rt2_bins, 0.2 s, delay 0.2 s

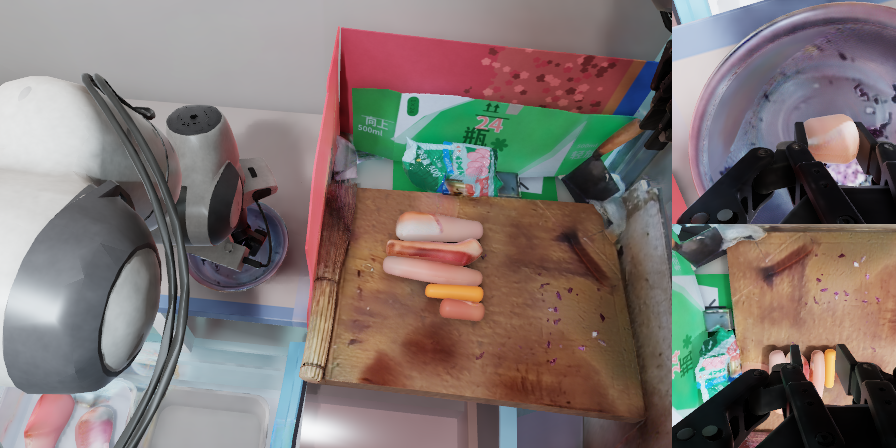R 603 -321 388, 0 0 -100, -100 -5 0, 30. L 530 251 43, -2 1 -100, 21 98 0, 38. Camera 112 0 882, 51 8 -85, 16 -99 0

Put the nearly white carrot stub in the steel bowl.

0 128 128 128 128 128 128 166 128 128 128 128 128 128 255
